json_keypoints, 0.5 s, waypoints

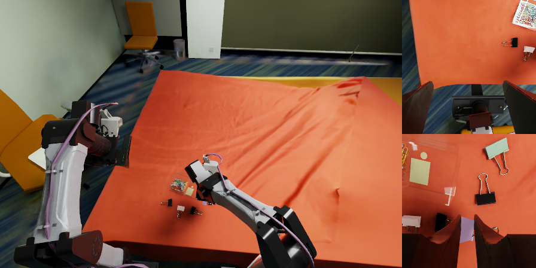R 277 -45 82, 51 -1 -86, -7 -100 -2, 16. L 270 276 299, 46 -1 -89, 0 -100 1, 87. Camera -80 -40 823, 70 4 -72, 6 -100 1
{"right": {"points": [215.5, -43.3, 185.4, 277.7, -27.3, 82.5, 275.3, -62.8, 81.7]}, "left": {"points": [214.6, 276.7, 405.8, 269.7, 222.6, 299.5, 269.4, 329.6, 298.7]}}

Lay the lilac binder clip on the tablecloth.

{"right": {"points": [180.1, -67.6, 155.0, 251.0, -53.8, 58.6, 251.5, -73.8, 58.2]}, "left": {"points": [214.5, 276.8, 405.9, 269.7, 222.6, 299.7, 269.5, 329.6, 298.9]}}
